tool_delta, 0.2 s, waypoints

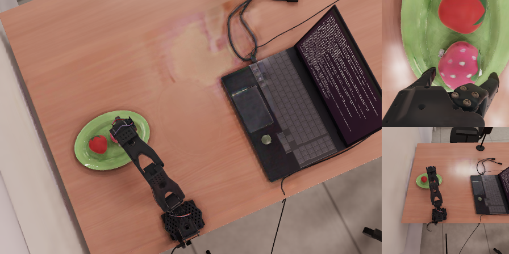R -180 1548 302, 1 100 -2, -42 2 91, 70. Camera 1587, 0 98 21, 100 0 0

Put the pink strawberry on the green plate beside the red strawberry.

R443464455495501525501
